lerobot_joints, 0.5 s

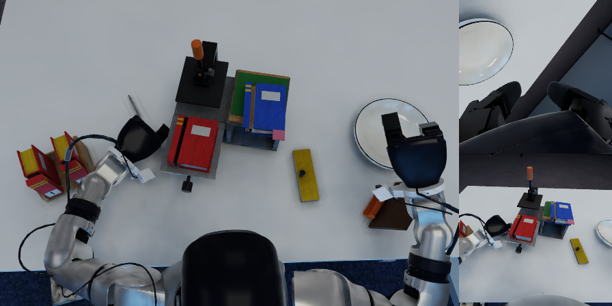R joints 21 -64 -39 -12 -41 -21 -19, 289 -313 207, 83 -7 -56, 49 56 67, 31, tips -13 64 130, -14 103 127, -49 43 59. L joints -28 56 -37 11 58 -17 21, 358 177 15, 48 -1 -88, 47 -85 26, 14, tips 5 71 125, 7 92 131, 46 40 57. Camera 1 0 849, 36 -1 -93, -2 -100 0
{"right_j1.pos": 20.7, "right_j2.pos": -63.6, "right_j3.pos": -38.6, "right_j4.pos": -11.8, "right_j5.pos": -40.5, "right_j6.pos": -20.6, "right_j7.pos": -19.1, "right_grip.pos": 32, "right_thumb_x.pos": -13.3, "right_thumb_y.pos": 64.2, "right_thumb_z.pos": 129.5, "right_index_x.pos": -14.0, "right_index_y.pos": 103.0, "right_index_z.pos": 126.9, "right_middle_x.pos": -49.1, "right_middle_y.pos": 43.1, "right_middle_z.pos": 59.4, "left_j1.pos": -28.0, "left_j2.pos": 55.9, "left_j3.pos": -37.4, "left_j4.pos": 10.9, "left_j5.pos": 57.8, "left_j6.pos": -17.1, "left_j7.pos": 21.4, "left_grip.pos": 14, "left_thumb_x.pos": 5.5, "left_thumb_y.pos": 71.0, "left_thumb_z.pos": 124.6, "left_index_x.pos": 6.8, "left_index_y.pos": 92.1, "left_index_z.pos": 130.7, "left_middle_x.pos": 45.7, "left_middle_y.pos": 40.0, "left_middle_z.pos": 57.4}

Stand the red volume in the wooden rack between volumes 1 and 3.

{"right_j1.pos": 6.5, "right_j2.pos": -68.3, "right_j3.pos": -23.9, "right_j4.pos": -16.4, "right_j5.pos": -35.5, "right_j6.pos": -12.0, "right_j7.pos": -12.8, "right_grip.pos": 61, "right_thumb_x.pos": -14.4, "right_thumb_y.pos": 56.3, "right_thumb_z.pos": 130.6, "right_index_x.pos": -15.8, "right_index_y.pos": 109.4, "right_index_z.pos": 128.0, "right_middle_x.pos": -49.1, "right_middle_y.pos": 43.1, "right_middle_z.pos": 59.4, "left_j1.pos": -27.7, "left_j2.pos": 55.3, "left_j3.pos": -38.0, "left_j4.pos": 10.8, "left_j5.pos": 58.1, "left_j6.pos": -16.5, "left_j7.pos": 20.5, "left_grip.pos": 35, "left_thumb_x.pos": 6.7, "left_thumb_y.pos": 66.3, "left_thumb_z.pos": 125.7, "left_index_x.pos": 8.3, "left_index_y.pos": 97.9, "left_index_z.pos": 132.7, "left_middle_x.pos": 45.7, "left_middle_y.pos": 40.0, "left_middle_z.pos": 57.4}
